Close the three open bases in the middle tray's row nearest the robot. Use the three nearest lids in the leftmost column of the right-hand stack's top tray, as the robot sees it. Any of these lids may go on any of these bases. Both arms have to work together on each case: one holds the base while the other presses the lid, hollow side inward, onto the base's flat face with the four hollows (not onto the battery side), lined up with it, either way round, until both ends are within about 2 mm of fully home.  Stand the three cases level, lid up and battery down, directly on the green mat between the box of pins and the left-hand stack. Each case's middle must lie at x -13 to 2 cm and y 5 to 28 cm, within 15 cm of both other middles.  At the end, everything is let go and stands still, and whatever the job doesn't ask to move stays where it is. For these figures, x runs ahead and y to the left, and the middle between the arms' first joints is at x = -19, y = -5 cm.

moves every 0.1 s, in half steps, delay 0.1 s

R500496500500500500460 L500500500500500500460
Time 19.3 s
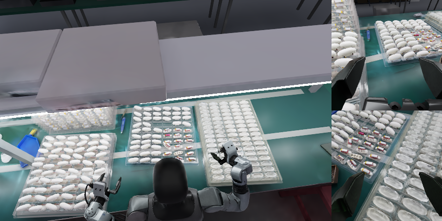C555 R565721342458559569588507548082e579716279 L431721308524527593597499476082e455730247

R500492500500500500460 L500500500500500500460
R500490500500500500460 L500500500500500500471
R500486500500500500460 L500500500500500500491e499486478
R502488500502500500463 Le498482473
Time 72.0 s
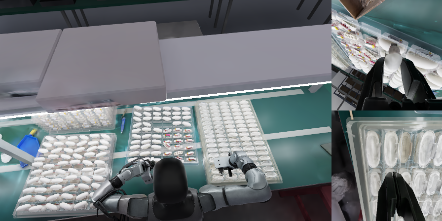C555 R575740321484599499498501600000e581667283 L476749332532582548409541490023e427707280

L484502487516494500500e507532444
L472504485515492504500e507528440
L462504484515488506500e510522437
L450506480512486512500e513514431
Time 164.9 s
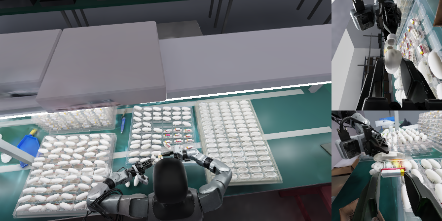C555 R489735333401505487488517598033e565713310 L480734331584512552493599489022e425698278

R495500491
R495500491
R495500491
R495500491
R497498493
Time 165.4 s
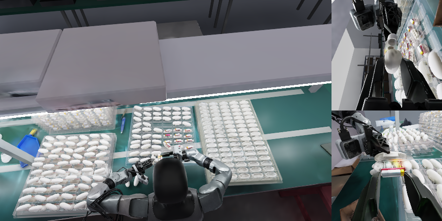C555 R489735333401505486487517598033e565713310 L480734331584512552493599489022e425698278

hold
hold
hold
hold
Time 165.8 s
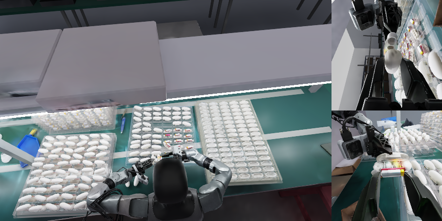C555 R488735332401504485486517598033e565713310 L480734331584512552493599489022e425698278

L502498500504500501500
L506496501
L510494500508502501500
L512494500508504501500
L512494500510504502500
L512496500506502501500
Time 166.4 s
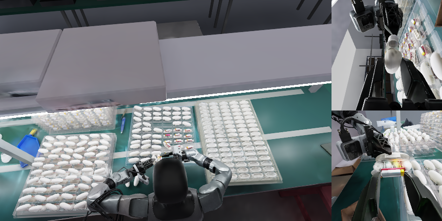C555 R488735332401504485486517598033e565713310 L482733331585511552492599491022e425698278

L512496502
L512498502
L510498502
L512498502
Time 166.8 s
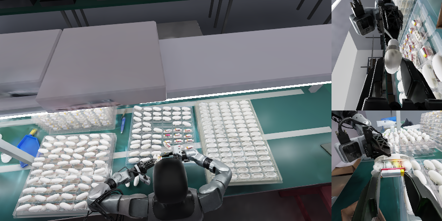C555 R488735332401504485486517598033e565713310 L483733331585511552492599493022e425699278

L512498500
L510498502
L506498499
L504498499
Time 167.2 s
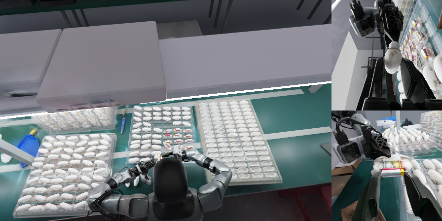C555 R488735332401505485486517598033e565713310 L485733331585511552491599494022e425699279

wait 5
L502498500498500498500
L502498502
L504500503
L506500501
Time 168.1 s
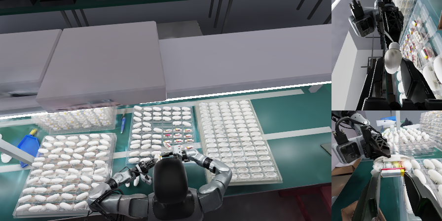C555 R488735332401505486487517598033e565713310 L485733331585511552491599493022e425700279

L508500499
L510500498
L508500499
L510500498
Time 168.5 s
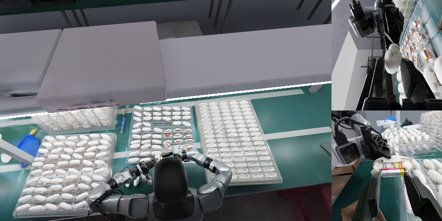C555 R489735332401505486486517598033e565713310 L486733331584511552492599493022e425700279

L513500496
L509500497
L505500497
L500498498
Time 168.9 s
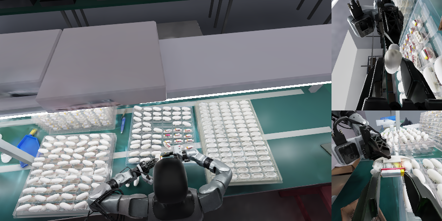C555 R489735332401505486487517598033e565712310 L486734332584511553491599494022e425700279

L498498500
hold
hold
hold
